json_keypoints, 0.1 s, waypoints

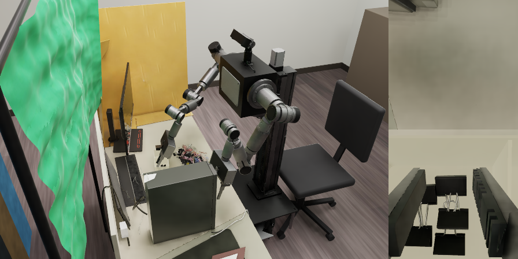R 507 12 33, 45 -2 -89, -18 -98 -7, 27. L 335 401 129, 27 1 -96, 2 -100 -1, 92. Camera 822 1475 1274, -28 -78 -56, -94 34 0
{"right": {"points": [453.0, 14.6, 140.1, 510.9, 35.1, 34.3, 502.3, -11.2, 31.2]}, "left": {"points": [302.9, 399.6, 244.8, 335.9, 345.3, 128.6, 333.6, 457.3, 129.6]}}

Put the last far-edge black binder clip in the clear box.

{"right": {"points": [453.8, 15.4, 160.5, 511.1, 34.6, 54.2, 502.1, -10.7, 51.3]}, "left": {"points": [303.0, 399.4, 244.7, 336.0, 345.0, 128.6, 333.6, 457.0, 129.5]}}
